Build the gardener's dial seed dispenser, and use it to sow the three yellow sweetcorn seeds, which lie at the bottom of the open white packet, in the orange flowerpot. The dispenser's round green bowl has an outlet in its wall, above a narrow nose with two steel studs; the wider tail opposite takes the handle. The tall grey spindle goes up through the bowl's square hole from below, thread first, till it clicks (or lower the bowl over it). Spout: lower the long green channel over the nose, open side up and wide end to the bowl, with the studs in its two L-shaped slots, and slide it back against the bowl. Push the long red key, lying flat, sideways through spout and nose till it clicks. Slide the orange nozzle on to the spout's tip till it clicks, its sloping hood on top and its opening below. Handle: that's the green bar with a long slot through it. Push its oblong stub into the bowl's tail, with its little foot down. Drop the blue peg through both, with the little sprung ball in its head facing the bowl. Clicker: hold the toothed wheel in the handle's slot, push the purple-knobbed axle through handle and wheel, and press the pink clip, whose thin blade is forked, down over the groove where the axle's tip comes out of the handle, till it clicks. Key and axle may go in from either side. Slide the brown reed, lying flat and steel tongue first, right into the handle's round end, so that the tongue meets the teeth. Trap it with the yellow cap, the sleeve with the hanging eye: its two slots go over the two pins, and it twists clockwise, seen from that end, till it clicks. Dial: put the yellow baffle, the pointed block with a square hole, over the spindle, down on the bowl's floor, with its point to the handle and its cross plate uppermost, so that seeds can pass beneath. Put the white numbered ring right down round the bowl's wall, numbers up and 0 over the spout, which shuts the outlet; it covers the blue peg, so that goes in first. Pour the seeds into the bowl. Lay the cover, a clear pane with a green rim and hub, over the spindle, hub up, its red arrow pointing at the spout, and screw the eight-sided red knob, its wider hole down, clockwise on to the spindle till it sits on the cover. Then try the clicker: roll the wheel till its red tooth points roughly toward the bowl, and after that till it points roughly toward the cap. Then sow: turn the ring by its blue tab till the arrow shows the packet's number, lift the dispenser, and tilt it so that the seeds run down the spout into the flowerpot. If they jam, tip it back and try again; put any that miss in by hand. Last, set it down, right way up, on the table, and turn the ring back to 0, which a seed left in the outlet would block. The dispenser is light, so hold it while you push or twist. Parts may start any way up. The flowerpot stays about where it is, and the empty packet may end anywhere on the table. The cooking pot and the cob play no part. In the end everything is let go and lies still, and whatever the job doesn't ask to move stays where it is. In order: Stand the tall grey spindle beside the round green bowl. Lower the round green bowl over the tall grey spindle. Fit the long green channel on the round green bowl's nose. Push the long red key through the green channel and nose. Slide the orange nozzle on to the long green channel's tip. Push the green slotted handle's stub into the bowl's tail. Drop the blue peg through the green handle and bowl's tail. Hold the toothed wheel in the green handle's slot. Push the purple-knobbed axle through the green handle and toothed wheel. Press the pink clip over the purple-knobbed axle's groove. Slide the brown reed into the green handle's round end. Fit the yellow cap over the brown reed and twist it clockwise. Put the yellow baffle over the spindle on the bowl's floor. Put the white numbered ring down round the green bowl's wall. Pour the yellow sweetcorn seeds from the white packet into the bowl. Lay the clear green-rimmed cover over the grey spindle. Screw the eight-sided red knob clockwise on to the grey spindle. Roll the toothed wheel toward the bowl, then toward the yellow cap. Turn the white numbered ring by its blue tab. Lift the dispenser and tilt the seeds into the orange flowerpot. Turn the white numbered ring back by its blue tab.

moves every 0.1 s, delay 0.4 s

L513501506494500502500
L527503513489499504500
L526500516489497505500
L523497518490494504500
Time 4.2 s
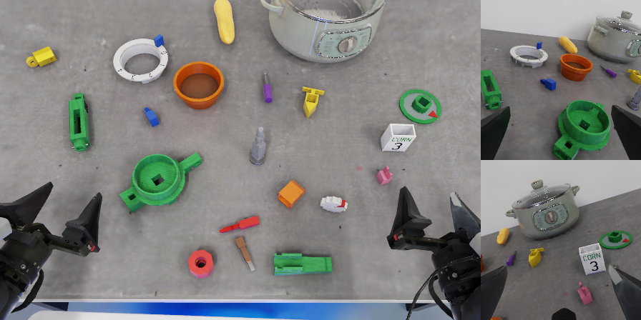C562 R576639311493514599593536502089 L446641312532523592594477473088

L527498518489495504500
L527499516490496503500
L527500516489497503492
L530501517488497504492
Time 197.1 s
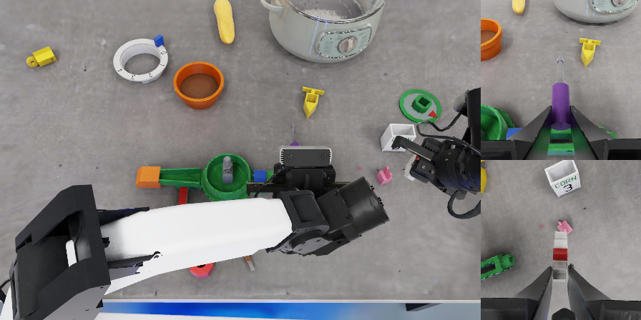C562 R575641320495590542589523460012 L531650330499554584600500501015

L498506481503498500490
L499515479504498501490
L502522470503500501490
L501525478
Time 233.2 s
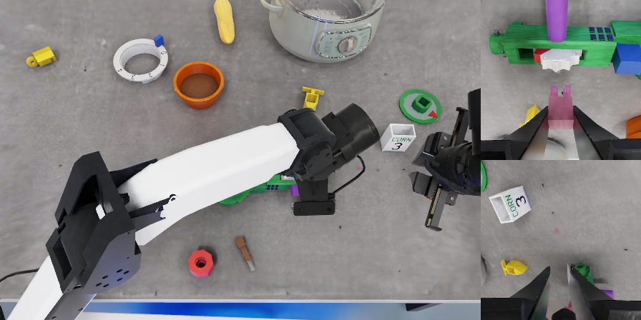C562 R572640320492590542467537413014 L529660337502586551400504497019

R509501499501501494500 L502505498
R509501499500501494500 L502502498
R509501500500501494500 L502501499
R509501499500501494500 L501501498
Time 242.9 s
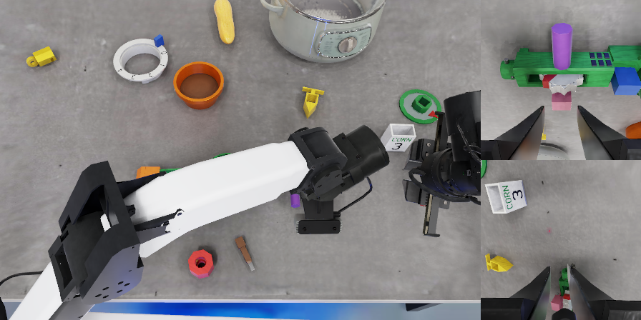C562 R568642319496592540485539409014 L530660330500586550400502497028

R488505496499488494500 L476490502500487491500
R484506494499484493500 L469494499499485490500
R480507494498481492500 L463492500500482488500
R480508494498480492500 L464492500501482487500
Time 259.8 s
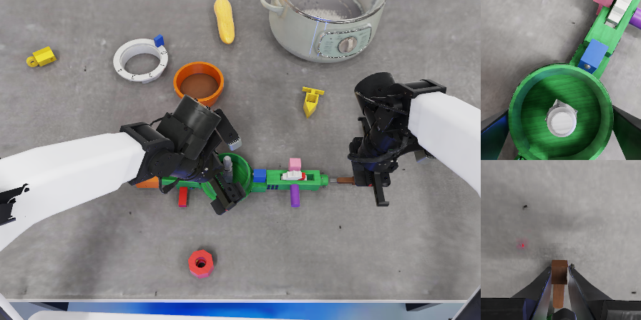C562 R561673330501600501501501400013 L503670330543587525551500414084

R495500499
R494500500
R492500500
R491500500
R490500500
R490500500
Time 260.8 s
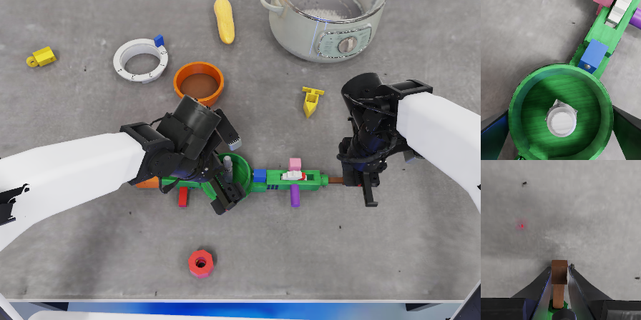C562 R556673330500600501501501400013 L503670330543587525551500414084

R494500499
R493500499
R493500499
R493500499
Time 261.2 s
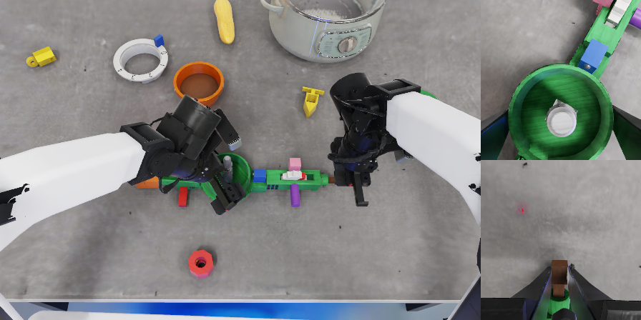C562 R552673331500600502501502400013 L503670330543587525551500414084

R493500499
R496500499
R498500499
R498500499
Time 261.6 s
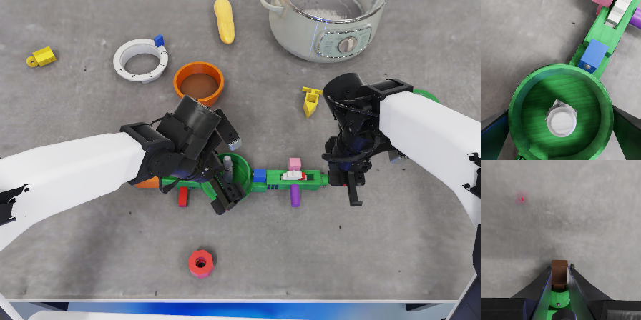C562 R550673331500600502501502400013 L503670330543587525551500414084

R498500499
hold
hold
hold
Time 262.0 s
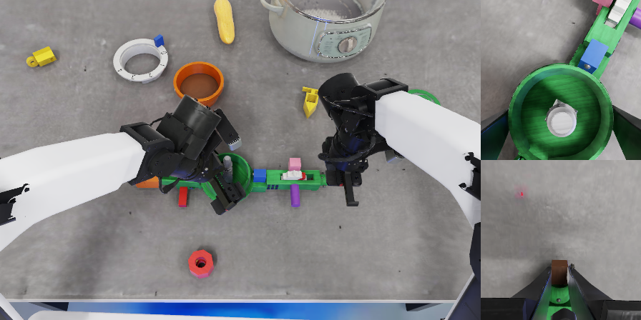C562 R549673331501600501500501400013 L503670330543587525551500414084

R499500500500500500514
R499500500500500500509
R500500500500500500507
hold
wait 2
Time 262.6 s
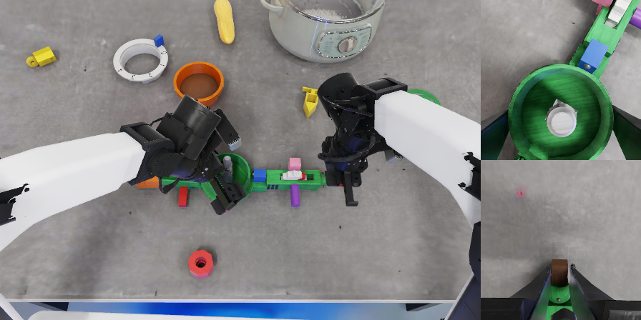C562 R549673330501600501500501400014 L503670330543587525551500414084

L500500500500500501514
L500500500500500501505
hold
hold
hold
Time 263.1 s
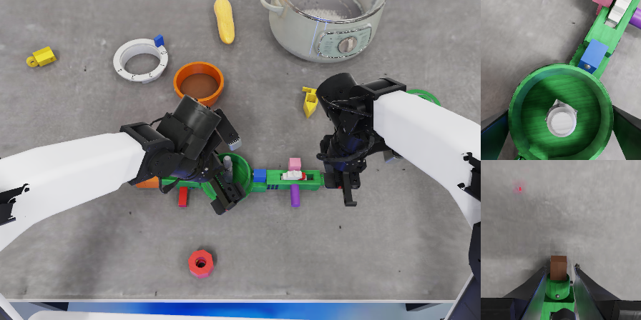C562 R548673330500600501500501400022 L503670330543587525551500414084

hold
R501485500500498501500 L492487495
R500469501501496502500 L484474492
R497468501501491505500 L474475501498494500500
R495477500501487506500 L467486509496490501500
R496487499500487506500 L470494511495490502500
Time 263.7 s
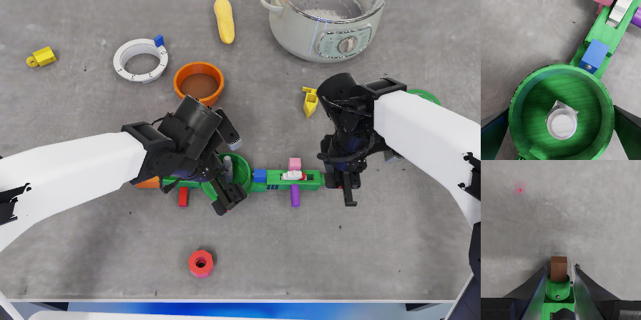C562 R548673330500600501500501400022 L503670330542587525551500414087

R494488500501486506500 L472497514496489502500
R493488501502486507500 L470500518496487502500
R493489501502487507500 L470502519496486502500
R494490502503486507500 L470503519496486502500
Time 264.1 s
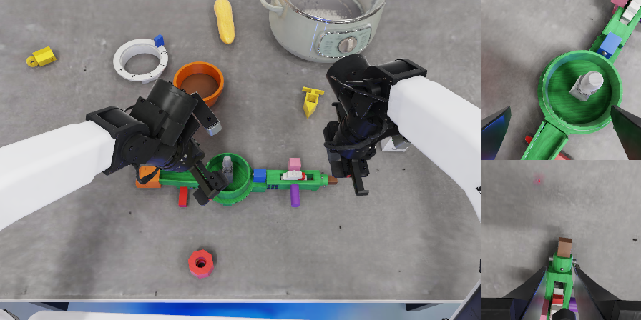C562 R547663331494600503510503401022 L493661332539588528558500419087

R494490502503485507500 L469502520497486502500
R493490502503486507500 L470502519497486502500
R493490503503486508500 L470502520497486502500
R493490502504486508500 L469503521497485502500
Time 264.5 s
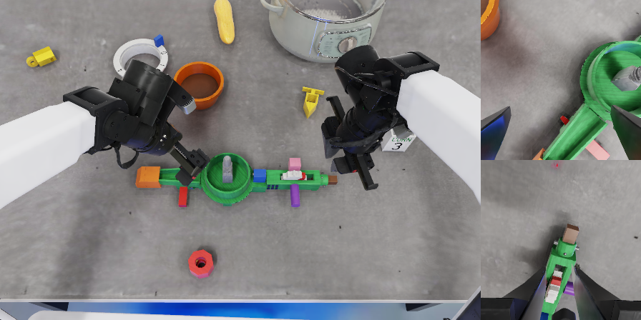C562 R545660332485599503526507404022 L483661339532590530570498429087

R493491502504487507500 L470503519498486502500
R492491503505487507500 L469502519498486502500
R493490504505486508500 L469502520498485501500
R493491504505487507500 L470502519499486501500
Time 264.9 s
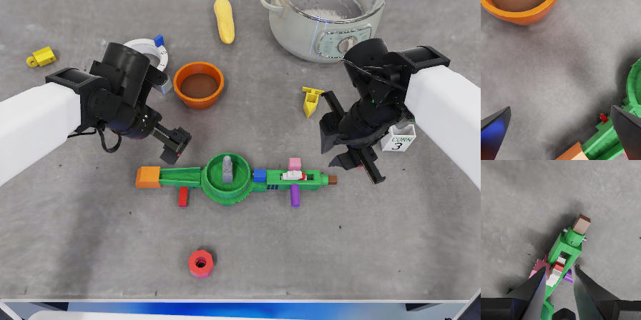C562 R543657333476597503540513409022 L472661348525592532582498443087

R493491503506487507500 L470503519499485501494
R492491502506486508500 L469502520499485501494
R493491503507487508500 L469502519499485502500
R492490504507487508500 L469503519499485502500
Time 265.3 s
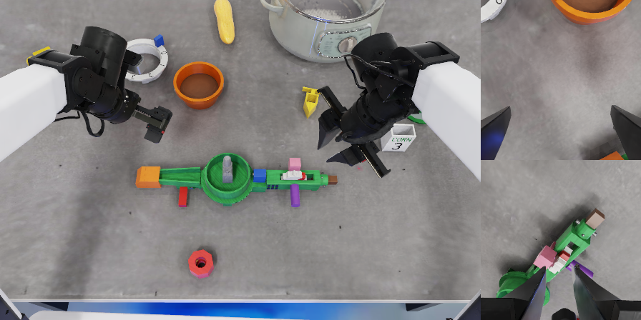C562 R542654334467594503552521417022 L461662356517593534591498458087

R492490504508487508500 L468503520500485501500
R492490504508488507500 L469503519500486501500
R492491504508488507500 L469503519500485501495
R492489505509487508500 L469503520501485501495
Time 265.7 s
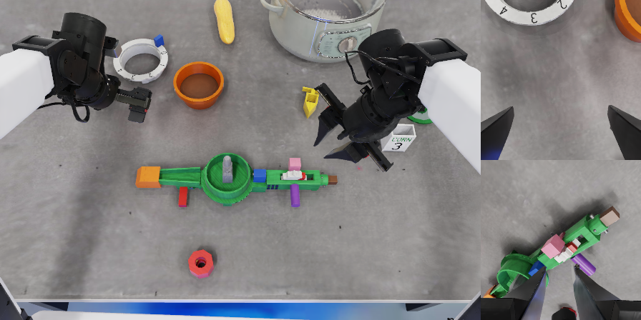C562 R540652334459591503562530428022 L450662364509593536597500476082

R492489505509488508500 L469503518501485501500
R492490505510488508505 L469503519501485501500
R492490505510487509505 L468503520501484501500
R492490505510488508500 L469504518501485501500
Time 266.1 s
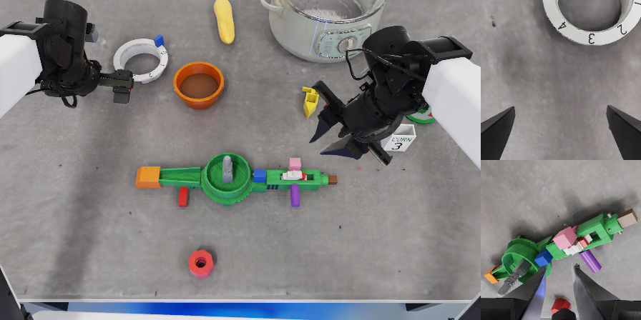C562 R538649335451587503569541440022 L439663373502593538600501494079

R492490504510488508500 L468503518502485501500
R491489505511488508500 L467503520502485501500
R492489505511489508500 L468503519502485501500
R491489505511489509500 L468504518502485501494
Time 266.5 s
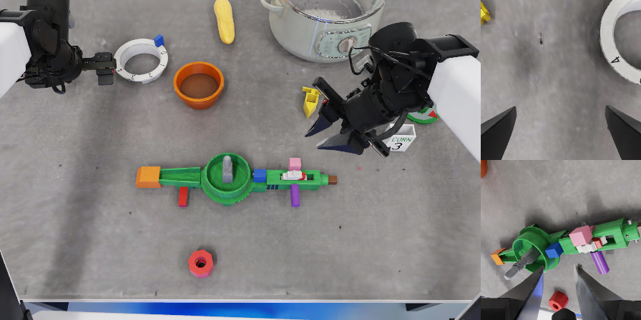C562 R536647336443582504572552454026 L428664381493592540599502512077

R491489505512489509500 L468504518503485501494
R492490505511489508500 L469505517503486501500
R492490505511490508506 L468505518503485501500
R492490504512489509506 L467504519503485501500
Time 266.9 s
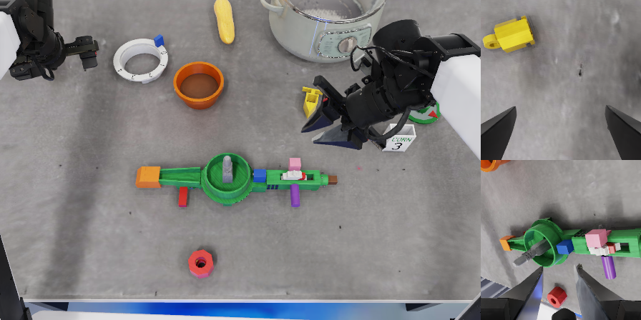C562 R534645337437577504572561468026 L417664389486590541596502528077

R492489504512490509500 L468505517503485501500
R491489504514489509500 L480505507501491500500
R490487505516488511500 L492505500499496500500
R489485505518487512500 L498503499
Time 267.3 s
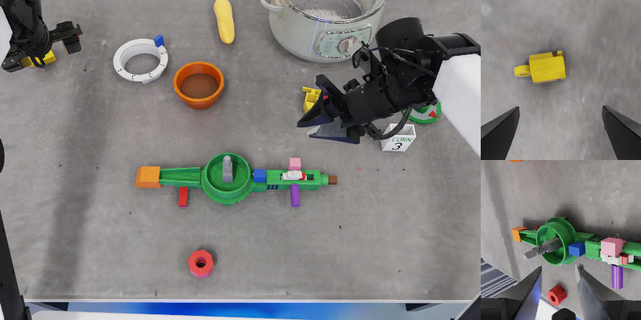C562 R532642338429570505569571486030 L405664398478587543589500546072

R489485505519487512500 L498503499
R489486505519488512506 L498504498
R489485505520488512506 L498504499
R489484505521489512505 L498504499
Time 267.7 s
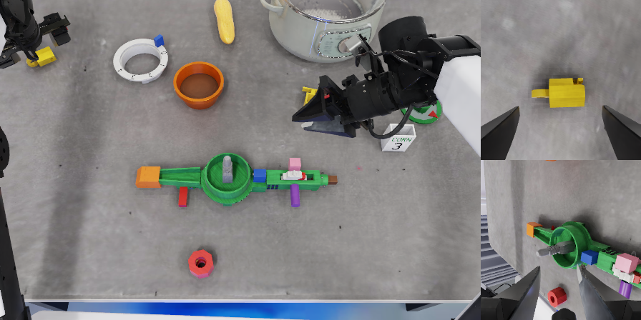C562 R529639340421562505562578506031 L399665402473586543584499554072

R489484505521489512500 L498504499
R489483505521490512500 L498504498
R489483504521490512500 L498504499
R489483504522491512500 L498503499
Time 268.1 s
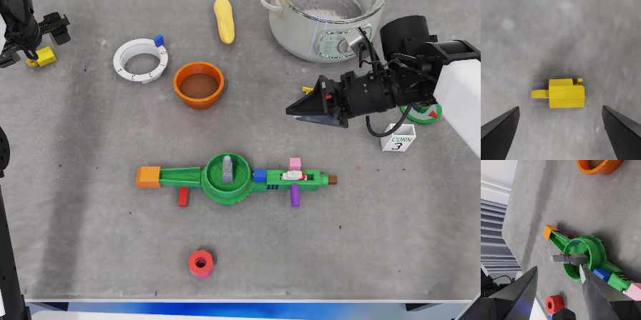C562 R526635341414550506549582530037 L399665402473587543584499554072

R489482503522491512500 L498503499
R489482503523492512506 L498502499
R489482503523493512506 L498502499
R489481503523493512505 L498503499
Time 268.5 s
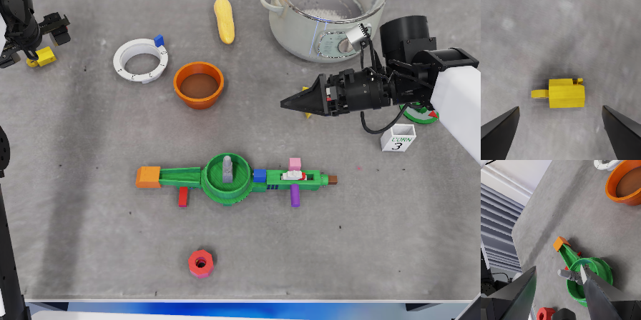C562 R523632344408538507535577553038 L399665402473587542584499554072

R489480502523494512500 L498502499
R490481502523495512500 L499502499
R490481502523495512500 L499502499
R493484501515496508500 L499502499
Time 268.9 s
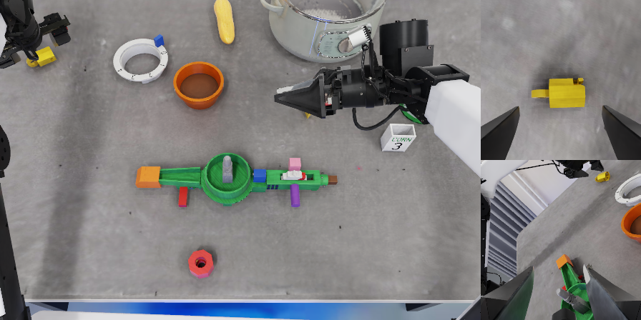C562 R520629345404526507523567571043 L399665402473587542584499554072

R494487499513497507500 L499502499
R494489499513498507500 L499502499
R493490499514497507500 L499502499
R494489499514498506500 L499502499
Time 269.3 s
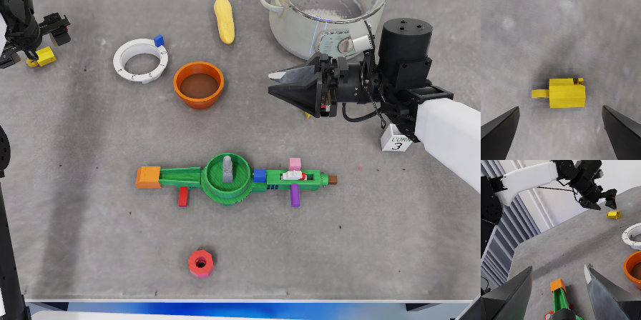C562 R516623348401510508511546588045 L399665402473587542584499554072

R494490499513498506500
R494490499513499506500
R495492498511499505500
R497494498507499503500
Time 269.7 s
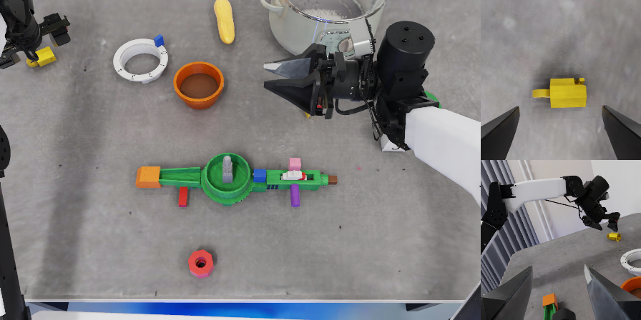C562 R514620349400501507507533594045 L399665402473587542584500555072

R499497499503499502500
hold
R499499498
R499498498
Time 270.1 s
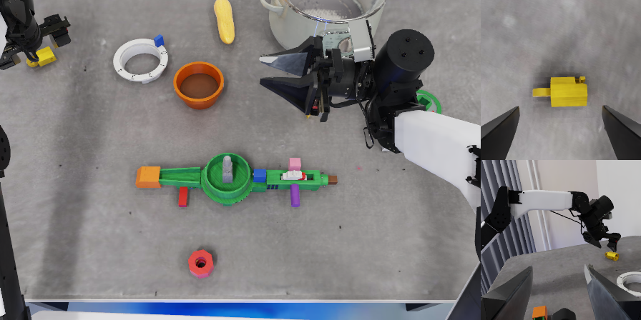C562 R513618349400494506505520598045 L399666401473587541584500555072

R499499498
hold
R499499498
R499499498
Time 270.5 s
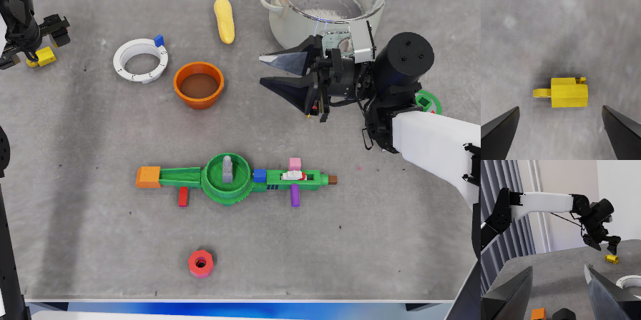C562 R513617349400493506504520598045 L399666402473587542584500555072

hold
hold
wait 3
L497508504
L495515507500499500500
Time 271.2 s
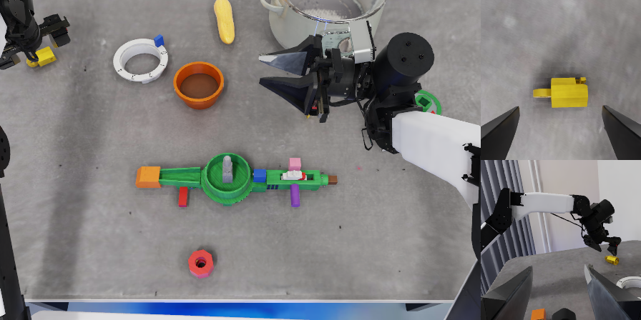C562 R513617349400493505504519598045 L399666402473587542584500555072

L494516507
L495512506
L496508507
L497508506
L498508505
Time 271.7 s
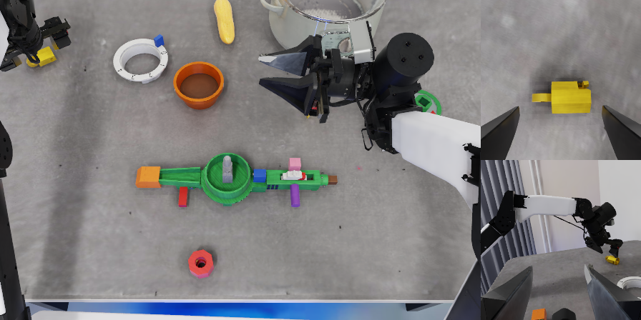C562 R512617349400493505504519598045 L397670403473587541583500555072

L499504504
L499503504
L499504504
L498507504
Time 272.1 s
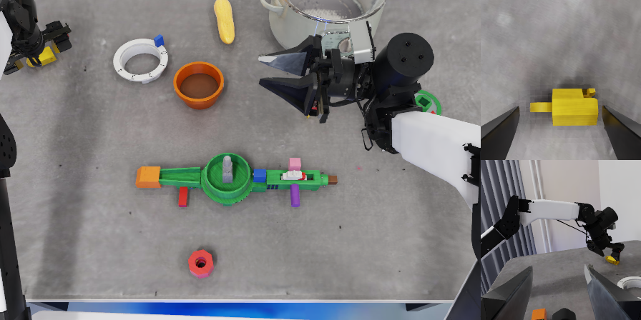C562 R512617349400493505504519598045 L396673405472587541583500556072

L498507503
L500504502500500500460
L501501502500500500460
L501499502501500500460
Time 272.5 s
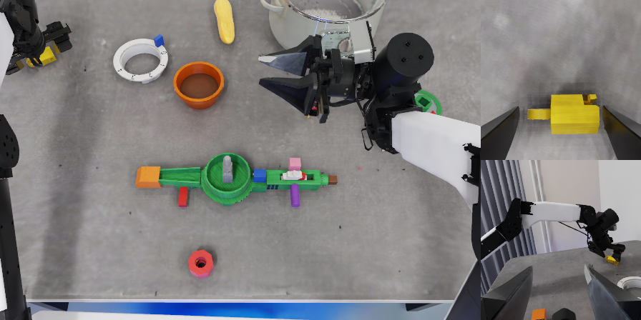C562 R512617349400493505504519598045 L395675406472587541583500556072

L501499501500500500460
L501499501500501500460
hold
hold
